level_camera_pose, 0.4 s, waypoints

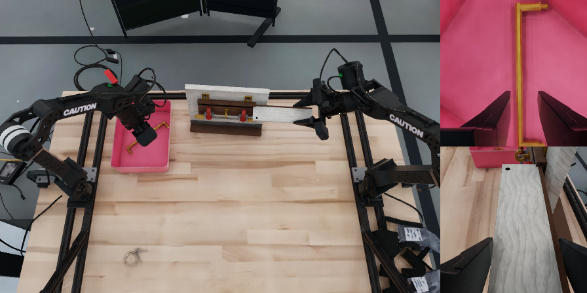R 228 866 502, -83 55 7, 7 -1 100, 53. L -269 983 511, 14 99 10, 64 -1 -77, 21. Camera 1041, -1 91 41, 100 1 0
R557717375417555507507499600053 L433746378514599510564499423021

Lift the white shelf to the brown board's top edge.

R555717376416554507507498600012 L433746378514598510564499423020
